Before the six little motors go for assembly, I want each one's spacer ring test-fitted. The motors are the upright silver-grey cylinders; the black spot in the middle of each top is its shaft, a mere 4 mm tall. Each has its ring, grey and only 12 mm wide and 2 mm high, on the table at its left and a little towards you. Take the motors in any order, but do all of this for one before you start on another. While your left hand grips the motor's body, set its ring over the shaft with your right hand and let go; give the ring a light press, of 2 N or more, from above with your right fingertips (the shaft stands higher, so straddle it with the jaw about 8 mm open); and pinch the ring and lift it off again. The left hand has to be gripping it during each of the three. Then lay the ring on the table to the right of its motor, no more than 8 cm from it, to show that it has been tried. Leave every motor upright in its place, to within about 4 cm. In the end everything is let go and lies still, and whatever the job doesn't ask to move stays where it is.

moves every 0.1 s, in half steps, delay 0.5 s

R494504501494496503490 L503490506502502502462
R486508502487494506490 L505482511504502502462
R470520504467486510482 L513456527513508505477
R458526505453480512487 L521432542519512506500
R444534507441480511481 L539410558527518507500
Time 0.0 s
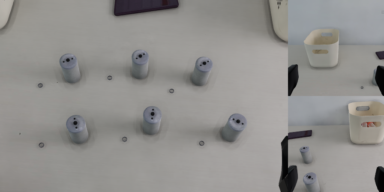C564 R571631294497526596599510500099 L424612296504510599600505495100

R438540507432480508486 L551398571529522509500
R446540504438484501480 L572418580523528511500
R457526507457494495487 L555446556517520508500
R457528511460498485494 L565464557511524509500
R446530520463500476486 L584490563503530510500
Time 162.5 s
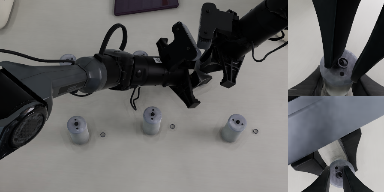C564 R537659345458590506516501599018 L539670348580553529534499406035

R498462502
R500458498
R510456497
R521458493
R500500500500500500500
R500500500
hold
R498492496
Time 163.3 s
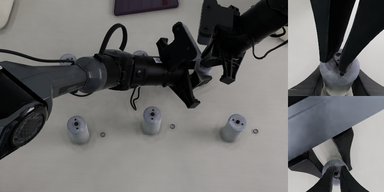C564 R537657347458590509519499598011 L539670348580553529534499406035

R497492494
R497492494
R493490491496494500500
R486488487494492501500
R489492489496492500500
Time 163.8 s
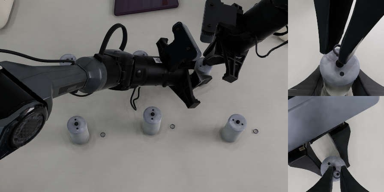C564 R538657348458590509519499598011 L539670348580553529534499406035

R491496491496494500500
R495498493496494500500
R497498492
R497494494
R497492494
R497490494
R497490494
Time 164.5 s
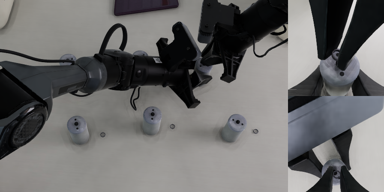C564 R537657347458590508518499598011 L539670348580553529535499406035

R497492494
R498494496
R500496498
hold
hold
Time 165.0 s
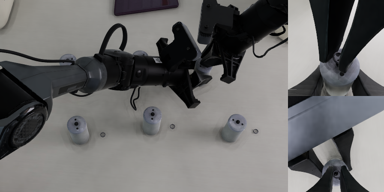C564 R537658347458590507517500599011 L539670348580553529535499406035

hold
R502504502502502498500
R503510506504504498500
R503512506
R502512504
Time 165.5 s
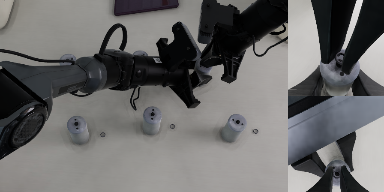C564 R537657347458590506516501599011 L539670348580553529535499406035

R504510502
R502508502
R502506502
R502506502
R502506502
R502504502
hold
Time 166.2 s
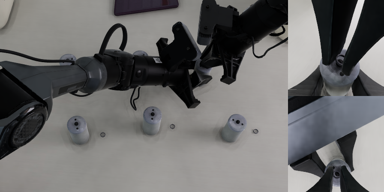C564 R537658346458591506516501599011 L539670348580553529535499406035

hold
hold
R498500500
R498502500
hold
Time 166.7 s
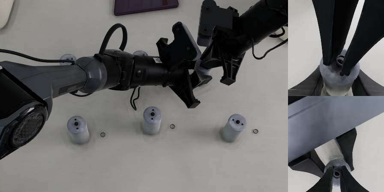C564 R537659347459591507517500599011 L539670348580553529535499406035

hold
hold
hold
R498500500500498500500
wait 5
R498500502498498500508
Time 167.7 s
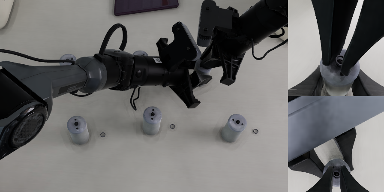C564 R537659347459591507517500599011 L539670348580553529535499406035

R498500502500498500508
R498500502500500500505
hold
hold
hold
R504492500
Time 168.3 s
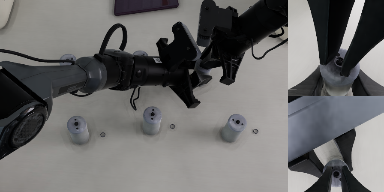C564 R537659347459591508517499599016 L539670348580553529535499406035

R508484501
R506482499
R504482498
R506490497
R506496499
R506502499500502500489
R506506499500502500489
R506512501500502500495
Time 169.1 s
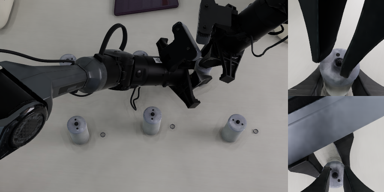C564 R537658347458591507516500599019 L539670348580553529535499406035

R508518501
R508520499
R508520499
R508514499
R508514499
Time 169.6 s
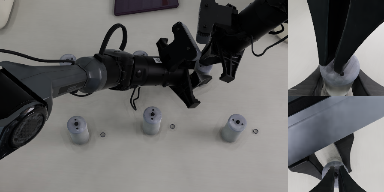C564 R536658347458591507516500599007 L539670348580553529535499406035

R508514499
R508514499
R508514501
R506514501
R506512499
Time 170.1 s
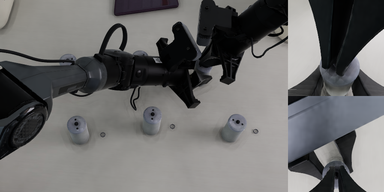C564 R537659347458590506515500599007 L539670348580553529535499406035

R506512499
R506512499
R506512501
R506512501
R506512499
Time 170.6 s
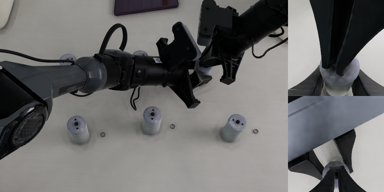C564 R537659347457590506516500599007 L539670348580553529535499406035

R506512499
R506512499
R506512499
R506512499
R502492500
R496474496
R496474496
R496476496
R496478500
R496480500
R496482500
R496484500
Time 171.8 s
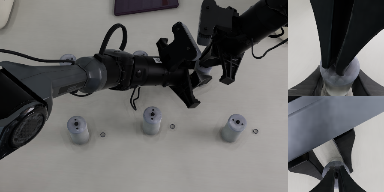C564 R537659347457590507517501598007 L539670348580553529535499406035

R496484500502496502517
R496484500502496502517
R496484500502498500509
R496484500
R496484500
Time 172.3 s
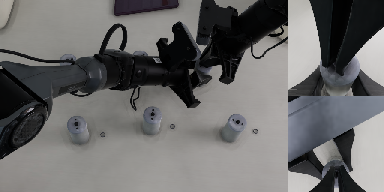C564 R537659347459591507518501598007 L539670348580553529535499406035

R496484500
R496488498
R496492498
R498496498
hold
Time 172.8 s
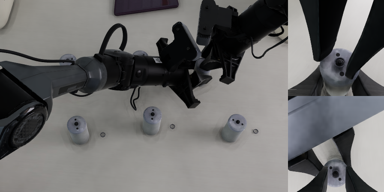C564 R537659347459591507517500599024 L539670348580553529535499406035

hold
hold
hold
R502506500
R504510500
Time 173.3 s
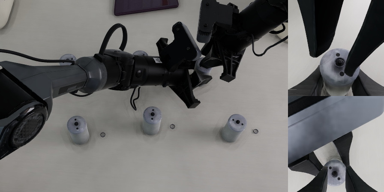C564 R537657347459591508517500599024 L539670348580553529535499406035

R504514500
R502518500
R502520498
R502522498
R502522498
R502520502
R500518502
R500518502
R500516500
R500518500
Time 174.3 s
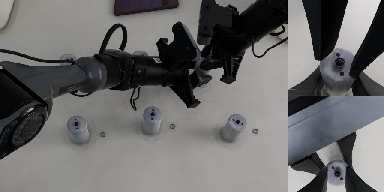C564 R537658347459591507516500599024 L539670348580553529535499406035

R500514500
R500508502
R500504502500500502486
R500504502500502502486
R502504502500502500492
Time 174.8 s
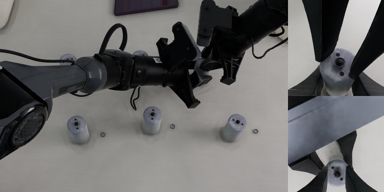C564 R537659347459591507516500599024 L539670348580553529535499406035

R504504500
R504504500
R502504502
R500496500
R498486498
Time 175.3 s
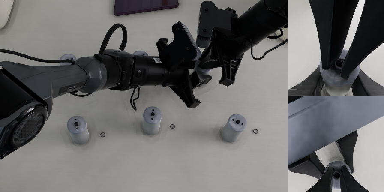C564 R537659347458590507516500599012 L539670348580553529535499406035

R498476498
R498468500
R500462500
R498456500
R502458496
R507460495
R523468493
R538474494
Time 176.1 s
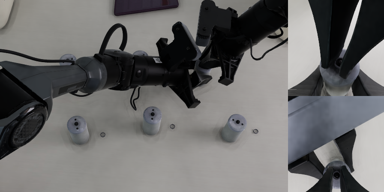C564 R537659347458591507518501598011 L539670348580553529535499406035

R538478494
R531482490500494500500
R517482488500494500500
R507482487500494500500
R501482488
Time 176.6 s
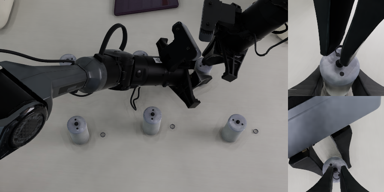C564 R539656347459591508519500598011 L539670348580553529535499406035

R499480490
R499480490
R499480492
R499484492
R502490496
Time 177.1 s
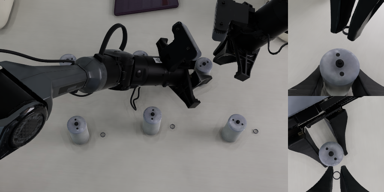C564 R544656348459591508519499598011 L539670348580553529535499406035

R502494498
R502496502
hold
hold
hold
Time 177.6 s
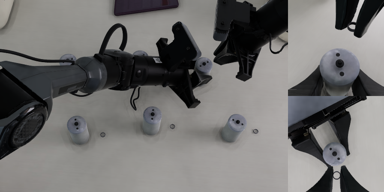C564 R543654346459591508517500598011 L539670348580553529535499406035

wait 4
R514506502 L500500500500500500528
R529510505 L500500500500500500528
R533542506 L494488499500500500517
R529576505 L486476500
R512608503 L471446493
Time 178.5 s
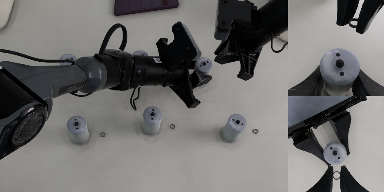C564 R544654346459591508517499599011 L539670348580553529535499406035

R500624502 L459422491
R494602503 L451414492
R494574503 L449412492
R494542503 L447446492
R494526499 L446478490
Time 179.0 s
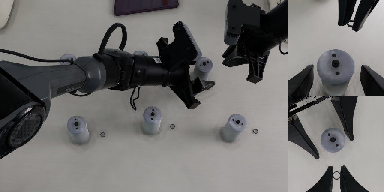C564 R549659347459591507515500599011 L538667347580553528534500406061

R494518497 L455506493
R493516495 L463520496
R493516495496502502513 L478514503
R493516495496502502513 L487504506
R495512495498502500507 L491498509
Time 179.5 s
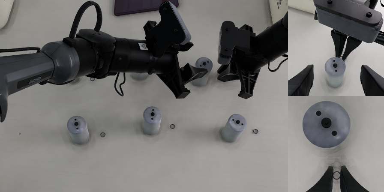C564 R549674348459591508516499599011 L530651344581552528533500406061

R498508496 L493496509
L493498509
L493498509
L493498507
L495498505
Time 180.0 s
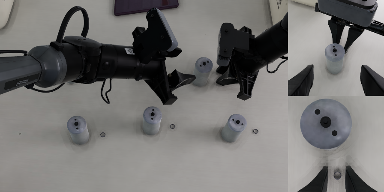C564 R549675348458591507516499599024 L526653342580553528533500406061

hold
hold
hold
hold
hold
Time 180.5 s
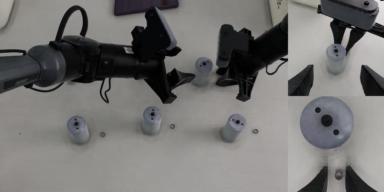C564 R549676347458591508517500599024 L525653342580552528534499406061

R498486500 L489498495
R498472500 L479494492
R500432502 L453472491504496498500
R504392502 L431450492507492495500
R511356491504508500500 L416412504515484490500
R516340478506518497500 L411384512521478488500
R525350457509534495540 L411368516526474485500
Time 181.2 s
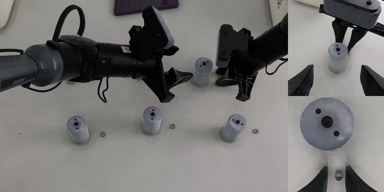C564 R549676347458591508517500599024 L524653342580553528534499406061

R535368439513546492540 L411362514526470483500
R541392421516556496531 L406370509526468485500
R545402416520562498511 L402376503526466485500
R546412414527566503500 L394384492527466487500
R548420410529566505500 L389390485525464487500
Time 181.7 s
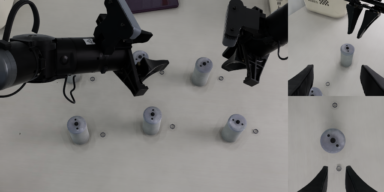C564 R548654345460591512523497597031 L509637342580545540543504410061

R547436406531566510500 L386398473525464487500
R547448404534568516500 L383404465522462485500
R545468406539566522500 L382414455522462485500
R546480408541564525500 L381422448522462485500
R542492427539556526500 L382434437522462485500
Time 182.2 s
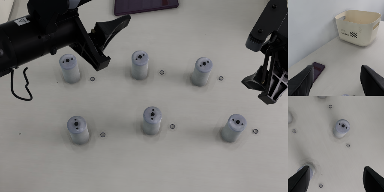C564 R554633327470588535557487581069 L490608342574524563562515423061

R535496441535548524500 L381444429522462485500
R528496464528534517500 L386458423520464486500
R522494481521524512500 L390470420518464486500
R515490494515512504500 L409484428515468488500
R510486501510506501500 L422496437513472488500
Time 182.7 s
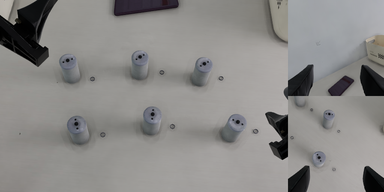C564 R561627305481574565588483545069 L466586332556502583581519444061

R509484505508504499500 L446504456507480493500
R507484505506504499500 L464506472504486496500
R507484505506502499500 L483508490500492498500
R507484505506502499500 L492510499
R505484505506502499500 L496508504
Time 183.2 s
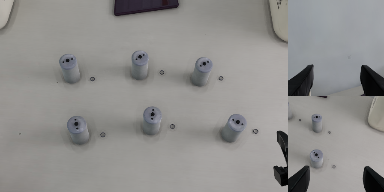C564 R565629298487563577596489525069 L444576315534481592594517469061

R500488504 L498508504
R500490502 L502506504
R502492502 L502506504
R502494502 L502506504
L502506504
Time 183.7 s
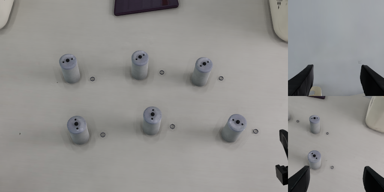C564 R566629298488562578596488524069 L437575309526475593596515477061

L502504504
hold
hold
hold
hold
